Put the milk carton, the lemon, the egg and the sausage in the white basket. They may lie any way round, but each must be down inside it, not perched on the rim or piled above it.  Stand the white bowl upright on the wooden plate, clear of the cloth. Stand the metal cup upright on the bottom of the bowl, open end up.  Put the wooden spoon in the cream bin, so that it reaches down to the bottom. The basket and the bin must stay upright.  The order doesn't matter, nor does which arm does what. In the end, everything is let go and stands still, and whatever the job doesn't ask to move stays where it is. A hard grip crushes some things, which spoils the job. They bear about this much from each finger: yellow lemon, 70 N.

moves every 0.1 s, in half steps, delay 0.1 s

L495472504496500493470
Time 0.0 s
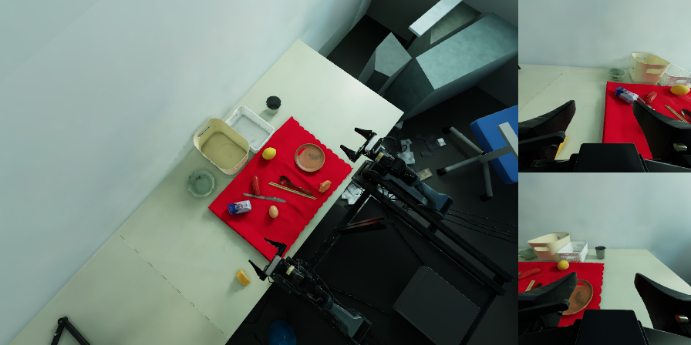C575 R602792366425519563565502576100 L501797248424529558560501580100

L491444508494498484470
L477418520491498478484
L467408529492498475500
L458416537492498473500
L453428541492498473500
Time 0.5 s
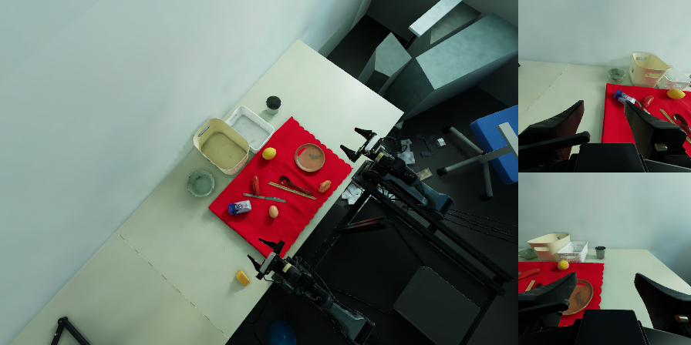C575 R602792366425519563565502576100 L497783251427541555559498580071

L450444544493498474500
L447454546493500477500
L446462548493500477500
L444468549494500478500
L441476552494500478500
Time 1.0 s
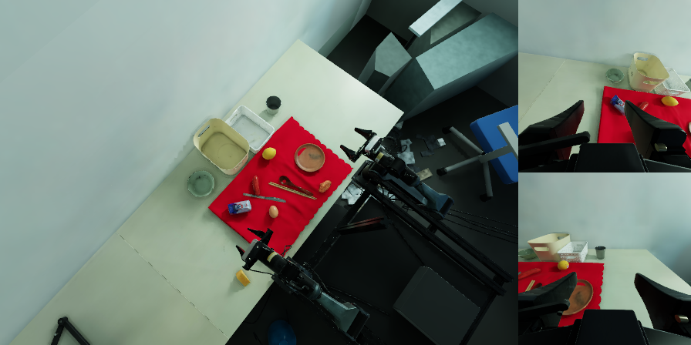C575 R602792366425519563565502576100 L488772259434554552558493581071

L439482551494502478500
L437488553496502480500
L437494553496502480500
L437500553496502480500
L437508553496502480500
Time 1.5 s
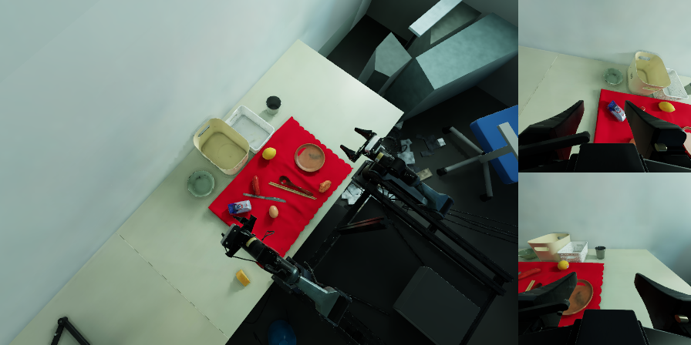C575 R602792366425519563565502576100 L474768271444566549557488581071

L437510553497502481500
L439516551497502481500
L439522551497502481500
L439526549498502483500
L440532547498502483500
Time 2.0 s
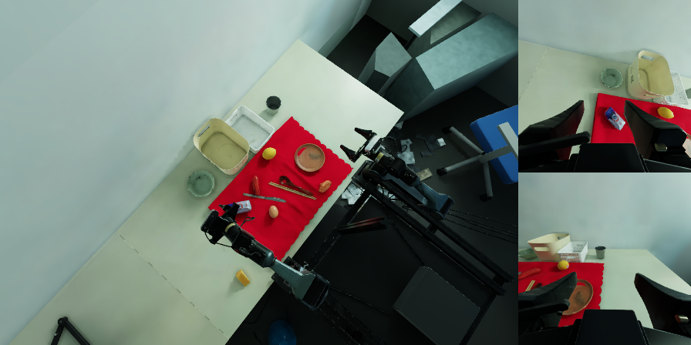C575 R602792366425519563565502576100 L460771281453574548556484581071

L442534546498502483500
L445538546498502483500
L446542545498502483500
L448548543498504483500
L449550539498504483500
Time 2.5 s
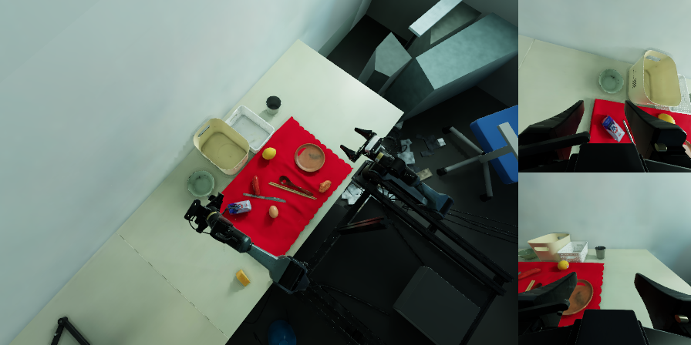C575 R602792366425519563565502576100 L448779291462580546555479581071

L452554537498504483500
L455556537500504484500
L457560536500504484500
L458562534500504484500
L462564533500504484500
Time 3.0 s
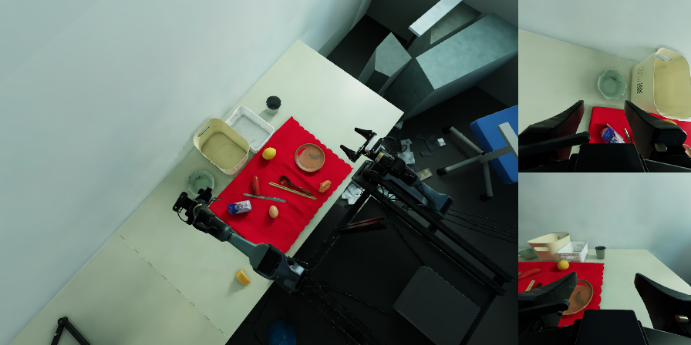C575 R602792366425519563565502576100 L438791299472585545554475580071

L465566530501504483500
L468568528501504483500
L471570525500504484500
L482546516501502489500
L488542513502502490500
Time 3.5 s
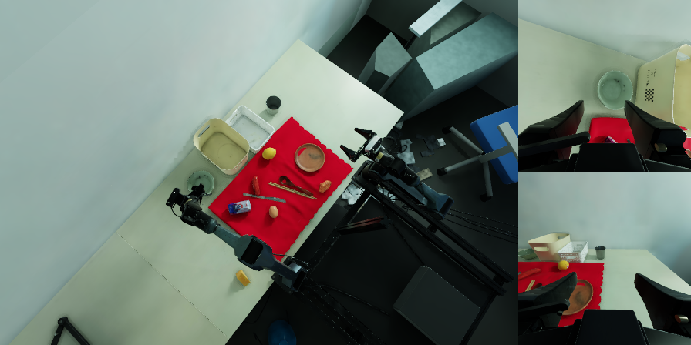C575 R602792366425519563565502576100 L431805305482588545553470580071

L488536513503502492500
L486538512502502493500
L492530509502502493500
L495526507502502493500
L495520507502502493500
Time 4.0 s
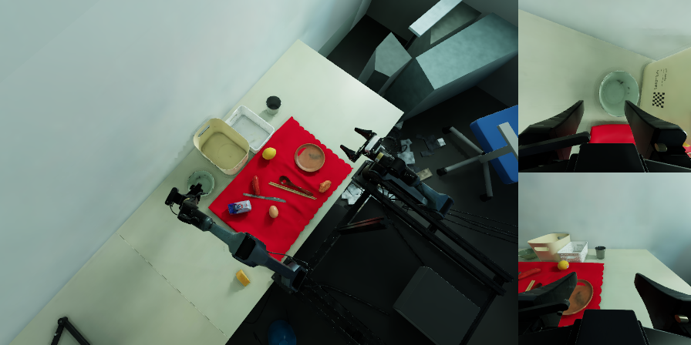C575 R602792366425519563565502576100 L428813307486588545552468579071

L495518507500502494500
L497518505
L498516504502502496500
L497516503
L495516504502502496500
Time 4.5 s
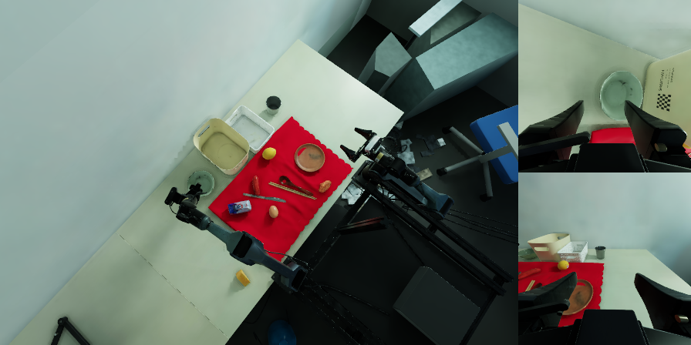C575 R602792366425519563565502576100 L427818308489589545551467579071

L495510504
L500504503
hold
hold
hold
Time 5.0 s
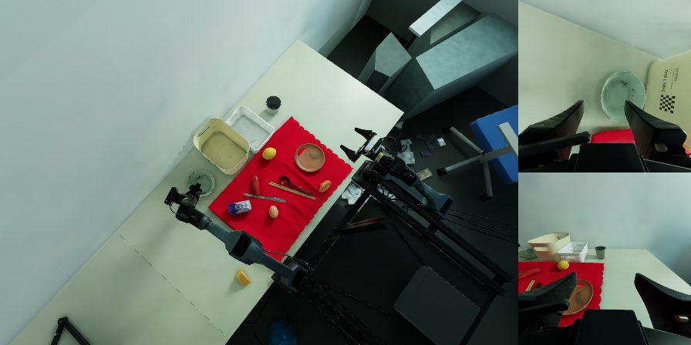C575 R602792366425519563565502576100 L427819308490589545552466579071

L499518508503500497470
L499538514502502499470
L497552518500502500484
L493554519
L494548524
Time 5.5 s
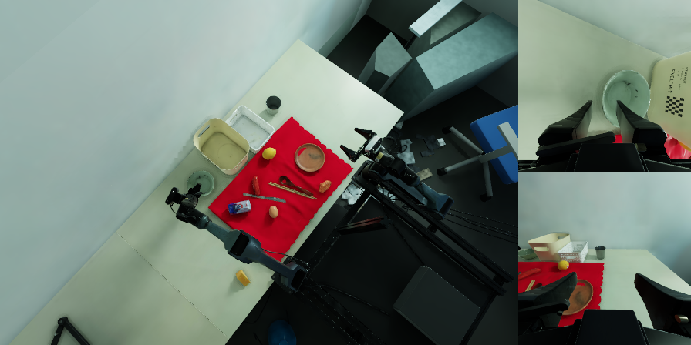C575 R602792366425519563565502576100 L427825309491589545551465579041

L494540524
L496528522
L496522517
L496510514
L496504511
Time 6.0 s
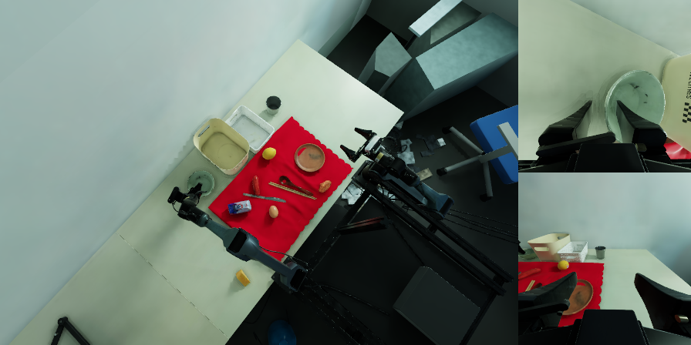C575 R602792366425519563565502576100 L426833311492589544551466579041

L498500510501500502460
L498498510501500502460
L499498508501500502476
L501500507
L501502504
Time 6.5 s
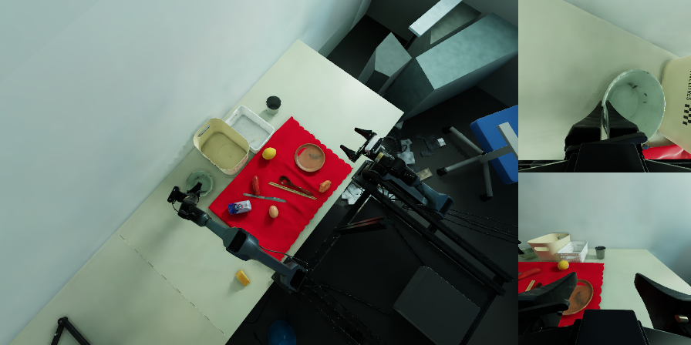C575 R602792366425519563565502576100 L426833312491589545551466579004

L501500504
L501486504
L500474503
L500452500
L500434497
L502418496501500504497
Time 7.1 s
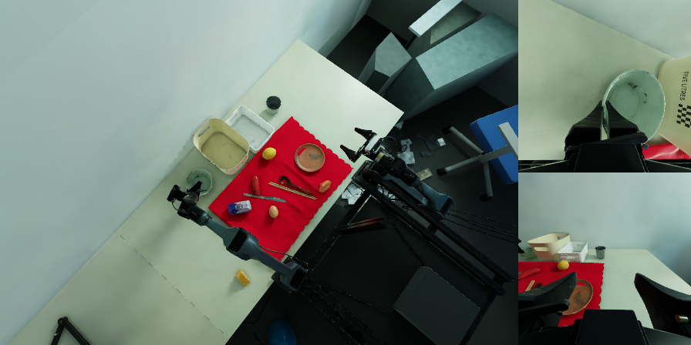C575 R602792366425519563565502576100 L426831313491589545552465578004

L502406496504500507497
L499428496504500507497
L499458496
L500480494
L500488494
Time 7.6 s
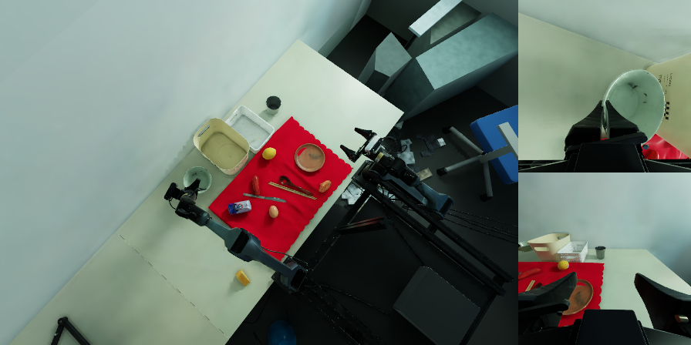C575 R602792366425519563565502576100 L426819313489588547553465578004

L500488494
L500488494
L500488494
L499492496
L499496496
hold
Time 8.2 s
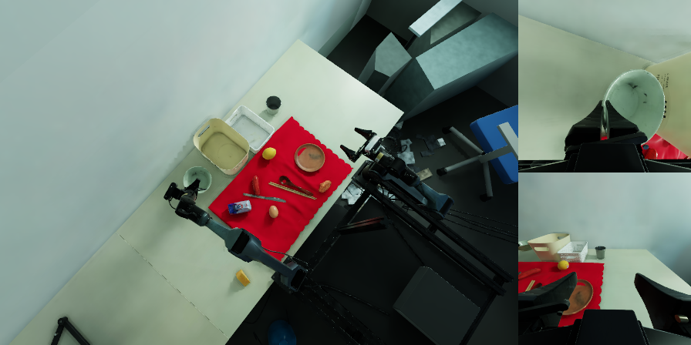C575 R602792366425519563565502576100 L426818313488588547553465577004

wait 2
L500470500503500503497
L500438500505500506497
L508408506509500511497
L512388514512500514497
L528396523511502512497
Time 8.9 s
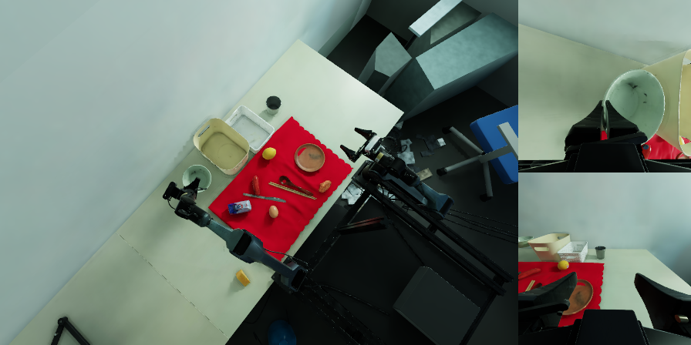C575 R602792366425519563565502576100 L427808313486586549554465577004

L549416534508504506497
L564438542505506503497
L571454544503506500497
L571464541502506499497
L570468540500506500497
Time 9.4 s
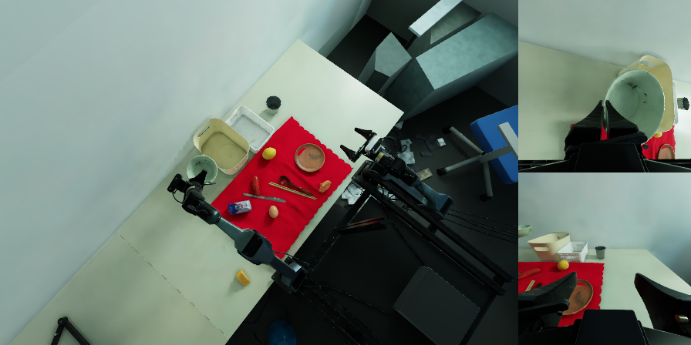C575 R602792366425519563565502576100 L437792319483583553557464574004

L573472537500506500497
L577474536502506499497
L579478535502506499497
L577478533503506500497
L576482532503506500497
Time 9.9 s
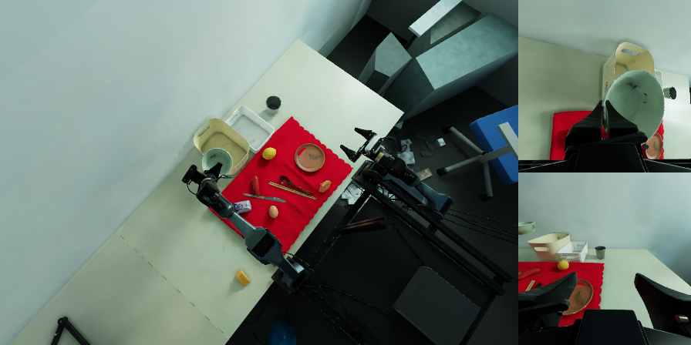C575 R602792366425519563565502576100 L453786325488584553560463571004

L577484533501506502497
L579490532500506500497
L580494531502506499497
L579498529502506499497
L577500530
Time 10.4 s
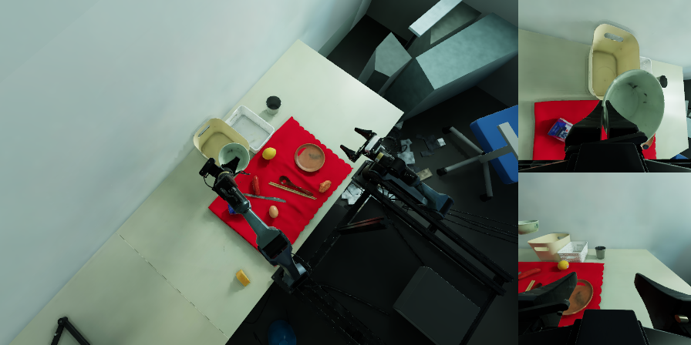C575 R602792366425519563565502576100 L470784330492584553562463569004

L579504532503506500497
L579508535503506500497
L577512533502506499497
L577514533500506500497
L576518532501506502497
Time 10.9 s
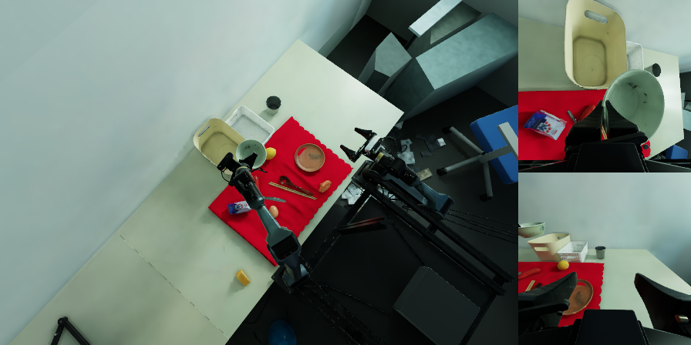C575 R602792366425519563565502576100 L487786335496585552565463566004

L576520532503506500497
L574524533503506500497
L574526533503508500497
L574528533503508500497
L574530533503508500497
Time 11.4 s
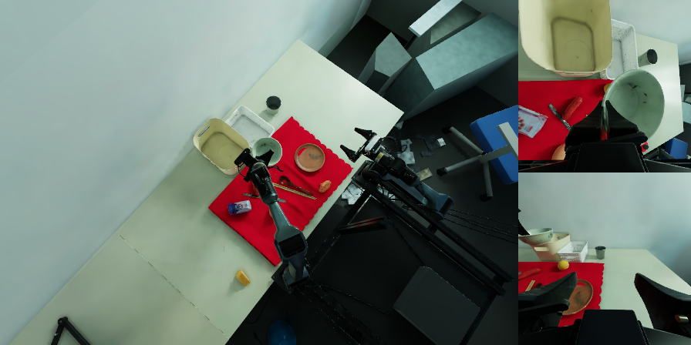C575 R602792366425519563565502576100 L504791340499586551568463563004

L572534533503506500497
L572538533503506500497
L570544531503506500497
L570548531501508502497
L570552529500508500497
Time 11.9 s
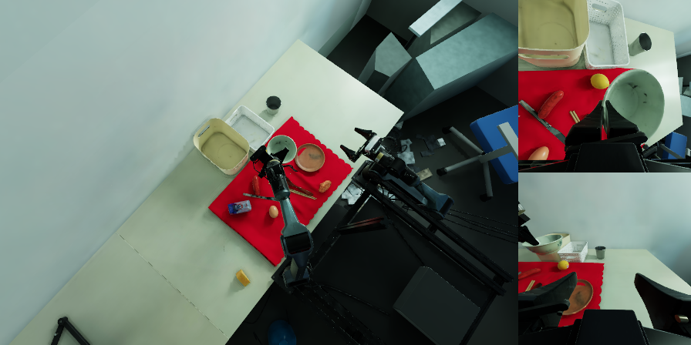C575 R602792366425519563565502576100 L519797344503585552571461559004

L572552527500508500497
L574554523500508500497
L572554522500508500497
L572556519501508502497
L571556517503508500497
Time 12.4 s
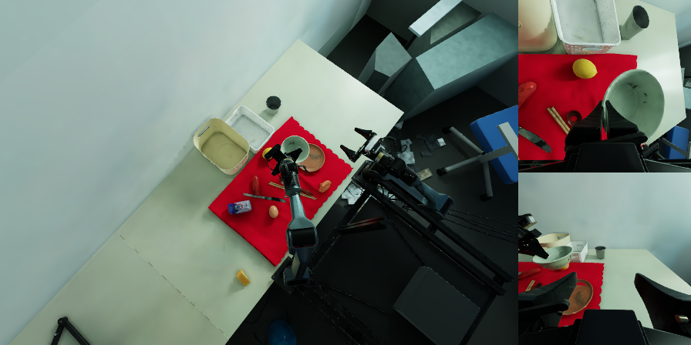C575 R602792366425519563565502576100 L534806348506586551574462556004

L571558514503508500497
L570560513502508499497
L567564510500506500497
L560564508500506500497
L542550506
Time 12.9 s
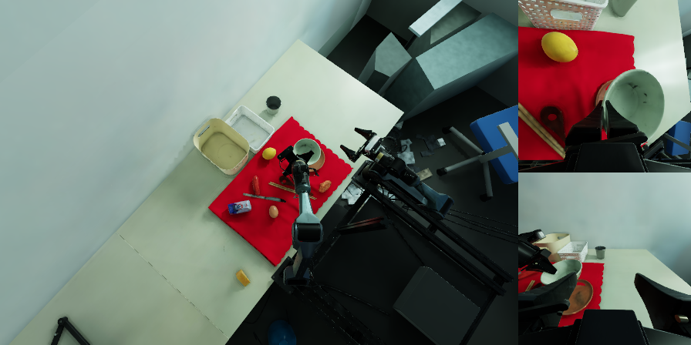C575 R602792366425519563565502576100 L549817349509586550576461552004

L528548507
L519546510
L515546508503502500497
L514542507
L512530505
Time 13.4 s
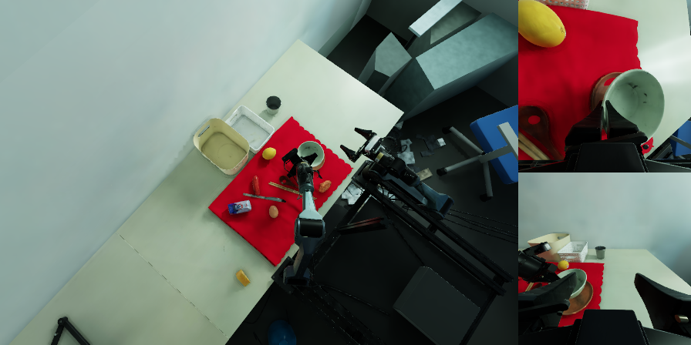C575 R602792366425519563565502576100 L553825349510586550577461551004

L509526508
L507526508
L507528508
L505530506
L507528505
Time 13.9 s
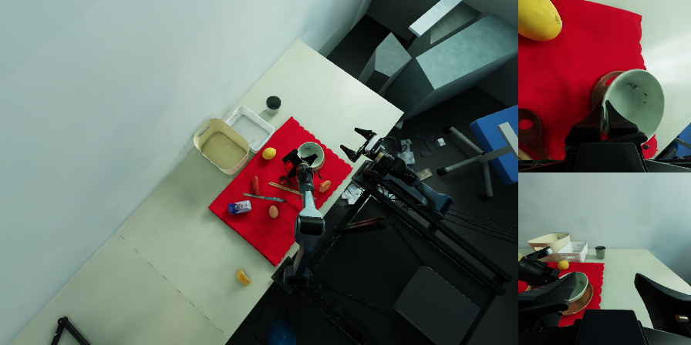C575 R602792366425519563565502576100 L554829349510586550577461551004

L507526505
L507520505
L505518503
L507518502
L506518500
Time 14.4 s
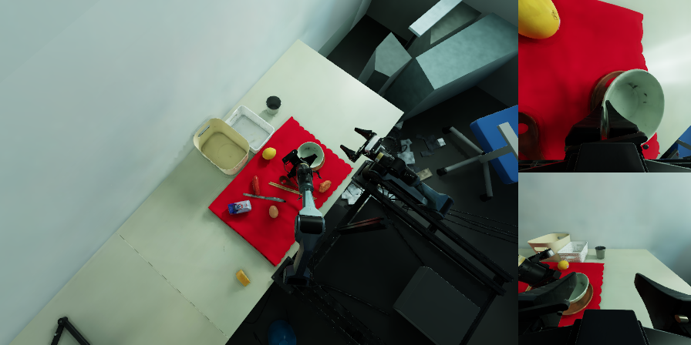C575 R602792366425519563565502576100 L554830350510585551576460551004

L506518500
L506518500
L504516499
L503516497
L503514495
L503514495
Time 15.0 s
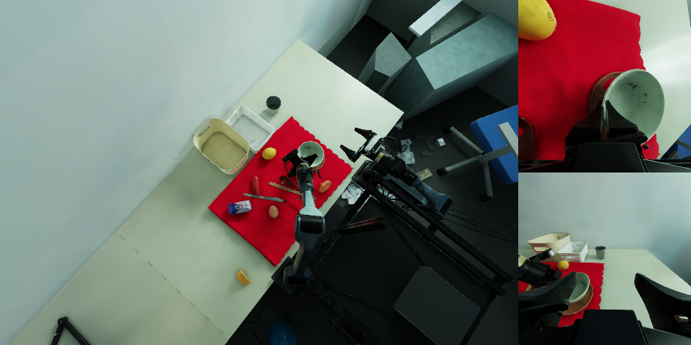C575 R602792366425519563565502576100 L554830351510584553577459550004

L502514493
L500512494
L500512494
L500512494
L500510494
L500510494
L500510494
L500510494
L500510494
L500510494
L499510493
L500504497
L501496502496500495497
L506498498492500494497
L511500491491500492497
L508498491493498495497
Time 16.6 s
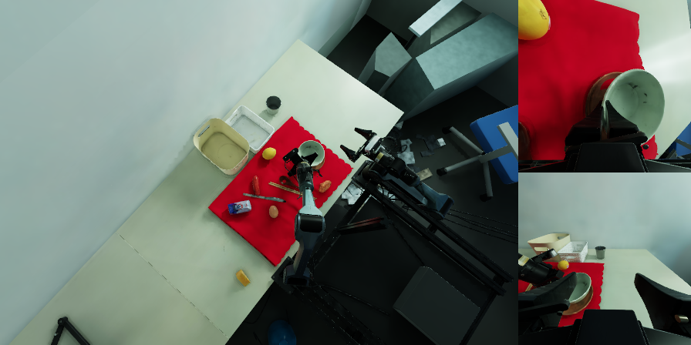C575 R602792366425519563565502576100 L555831352512585552576459550004

L509498489493500495497
L512502487492500494497
L511500488493500495497
L508504488495500497497
L506508489493500498497
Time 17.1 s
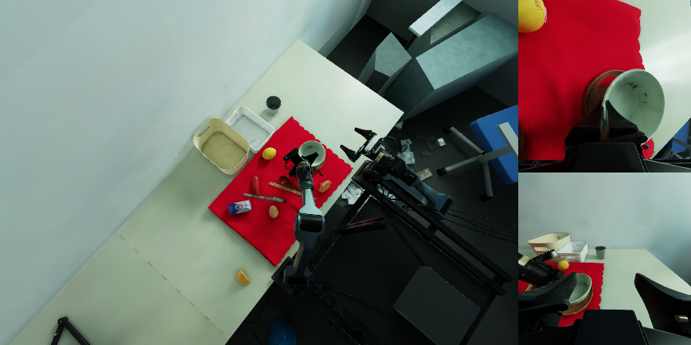C575 R602792366425519563565502576100 L556831352514585551575458551004

L506506489493500498497
L506506489493500498497
L506506489
L506506489
L505506488
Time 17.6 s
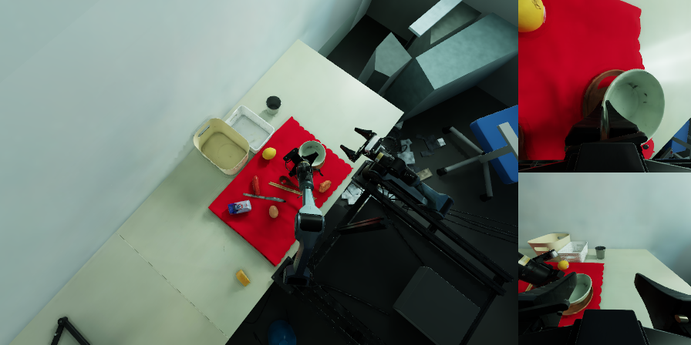C575 R602792366425519563565502576100 L557831352514585550575458551004

L505506488
L505506490
L505504490
L503504492
L502504493
L502504493
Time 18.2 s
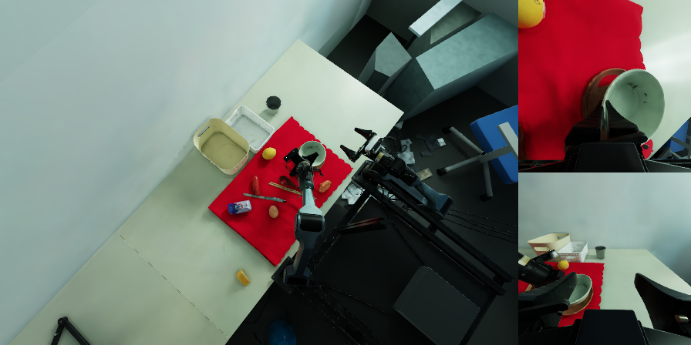C575 R602792366425519563565502576100 L557831351514586549574458552004

L500504494
L500504494
L500504494
L500504494
L500504494
L499504496
L499502496
L499504496
L499504496
L499502496
L499504496500502500521
L499504496500502500521
L498498501503500500513
L493476519510496499500
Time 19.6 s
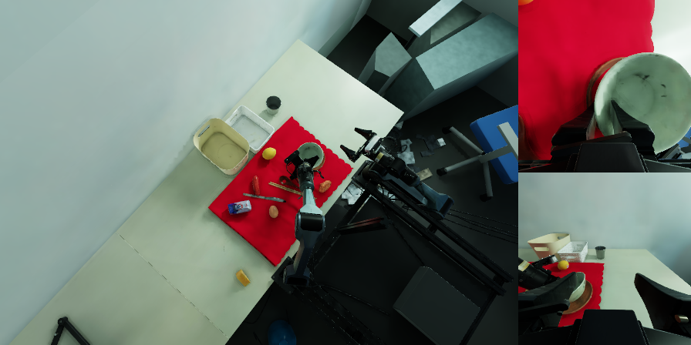C575 R602792366425519563565502576100 L558835348515589544576461552023

L492478521510496499500
L493478519510496499500
L489462509508496501500
L490446498508498501500
L488422481506498500500
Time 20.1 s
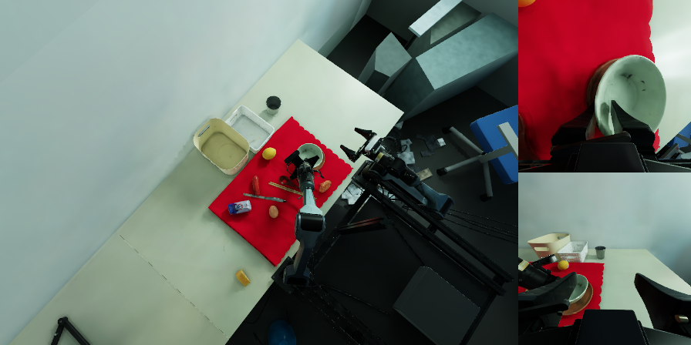C575 R602792366425519563565502576100 L558834347515588544576461552023

L484402469
L482404455497492500500
L482418444490488501500
L483452438479480503500
L483480435471474507500
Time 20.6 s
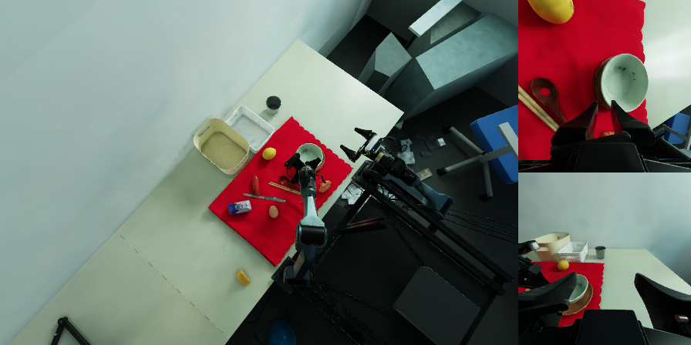C575 R602792366425519563565502576100 L556820338514590540573463557023

L481502442470468511540
L483508451472468511540
L487500474484478509531
L487500482488480511512
L485502486489480512500
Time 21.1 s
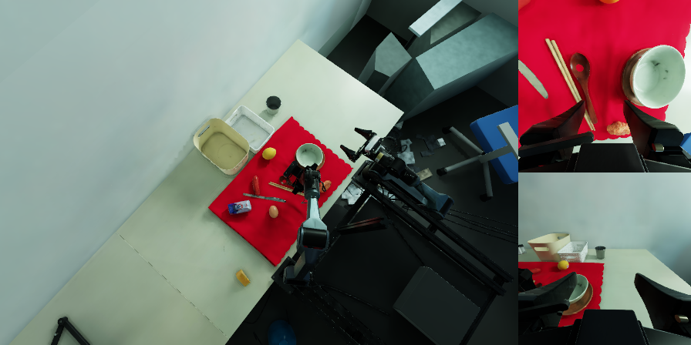C575 R602792366425519563565502576100 L553822326502598522563482576068

L485502486489480512500
L488500492494482511500
L488496495495486510500
L489494496498486510500
L489494496498486510500
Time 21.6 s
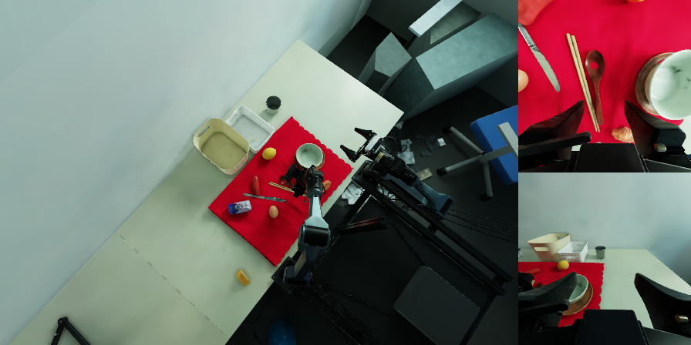C575 R602792366425519563565502576100 L551824322493599513554493584070

L489494496496486511500
L487494498498488510500
L491492502500492506500
L495490507501496504500
L497490508
